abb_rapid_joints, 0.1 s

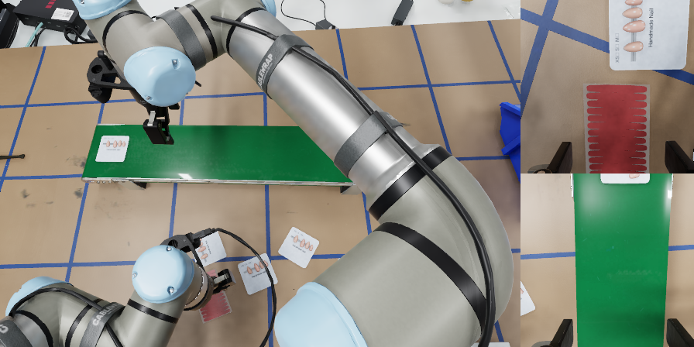R joints 126 -46 47 -91 -91 -51, 560 189 211, -1 1 -100, 100 -6 -1, 82. L joints -112 -83 -146 -42 90 -44, 233 135 41, 0 0 -100, 37 -93 0, 79. Camera 173 -22 811, 41 4 -91, -2 -100 -5
T_ROB_R: MoveAbsJ [126.2,-46.4,47.1,-91.0,-90.6,-50.7], vmax, fine, tool0;
T_ROB_R: g_MoveTo 82.3;
T_ROB_L: MoveAbsJ [-111.9,-83.3,-145.6,-41.7,89.8,-43.9], vmax, fine, tool0;
T_ROB_L: g_MoveTo 79.3;

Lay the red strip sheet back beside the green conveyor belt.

T_ROB_R: g_MoveTo 82.8;
T_ROB_L: MoveAbsJ [-111.9,-83.5,-145.6,-41.4,89.8,-43.9], vmax, fine, tool0;
T_ROB_L: g_MoveTo 79.0;
